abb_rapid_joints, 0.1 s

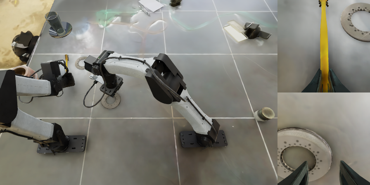R joints 59 140 119 -69 0 0, 245 93 25, 0 0 -100, 85 -52 0, 45. L joints 4 89 25 17 -5 -6, 339 347 25, 67 13 -73, 20 -98 0, 11. Camera -111 -19 708, 46 -2 -89, -4 -100 0
T_ROB_R: MoveAbsJ [58.8,140.2,118.6,-68.7,-0.1,0.2], vmax, fine, tool0;
T_ROB_R: g_MoveTo 44.7;
T_ROB_L: MoveAbsJ [4.1,89.0,24.8,17.1,-5.1,-5.5], vmax, fine, tool0;
T_ROB_L: g_MoveTo 10.9;

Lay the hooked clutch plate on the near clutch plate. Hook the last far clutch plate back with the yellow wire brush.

T_ROB_R: MoveAbsJ [58.0,136.9,119.8,-72.3,-0.1,0.8], vmax, fine, tool0;
T_ROB_R: g_MoveTo 44.5;
T_ROB_L: MoveAbsJ [4.8,93.7,22.9,23.0,-6.8,-7.6], vmax, fine, tool0;
T_ROB_L: g_MoveTo 4.4;
